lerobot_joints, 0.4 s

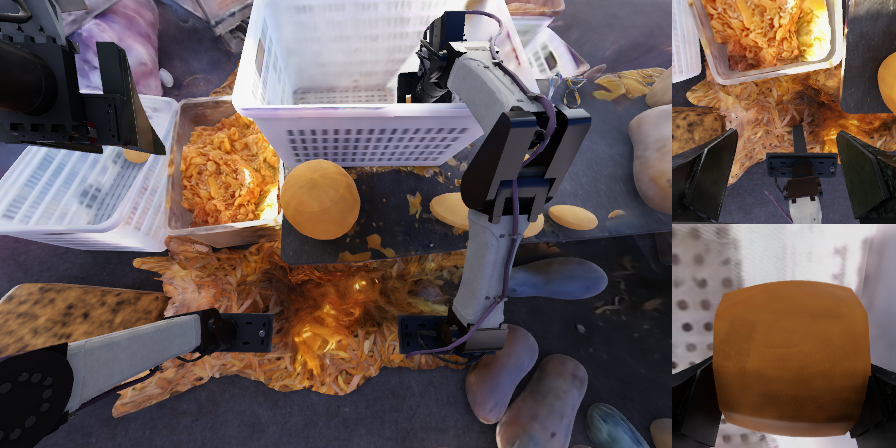R joints 3 142 127 -42 4 1, 582 -227 63, 55 -5 -84, 1 -100 6, 83. L joints 11 85 110 -88 5 11, 273 294 314, 46 0 -89, -2 -100 -1, 87. Camera 74 1 564, 32 0 -95, 1 -100 0
{"right_j1.pos": 3.2, "right_j2.pos": 141.7, "right_j3.pos": 127.0, "right_j4.pos": -42.2, "right_j5.pos": 4.3, "right_j6.pos": 0.7, "right_grip.pos": 95, "left_j1.pos": 10.9, "left_j2.pos": 85.4, "left_j3.pos": 110.0, "left_j4.pos": -87.5, "left_j5.pos": 5.2, "left_j6.pos": 10.9, "left_grip.pos": 100}

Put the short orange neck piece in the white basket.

{"right_j1.pos": 3.2, "right_j2.pos": 140.6, "right_j3.pos": 130.2, "right_j4.pos": -38.6, "right_j5.pos": 6.4, "right_j6.pos": 0.7, "right_grip.pos": 87, "left_j1.pos": 10.9, "left_j2.pos": 85.4, "left_j3.pos": 110.0, "left_j4.pos": -87.5, "left_j5.pos": 5.2, "left_j6.pos": 10.9, "left_grip.pos": 100}
